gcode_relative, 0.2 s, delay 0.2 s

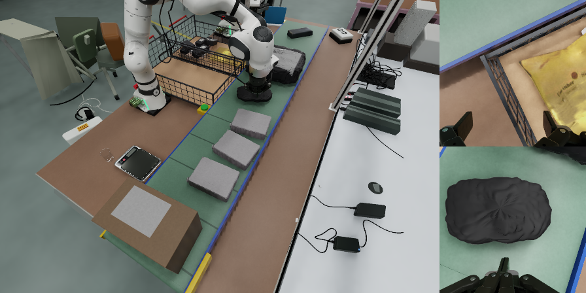R 607 -336 216, 0 31 -95, 89 43 14, 0. L 267 346 220, 1 0 -100, -37 -93 0, 90. Camera 879 -1129 872, -32 51 -80, 85 52 -1

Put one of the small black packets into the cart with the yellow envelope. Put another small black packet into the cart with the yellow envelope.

T2 G91 G1 X40.2 Y35.4 Z-0.6 A-0.1 B0.0 C10.4 S90.0
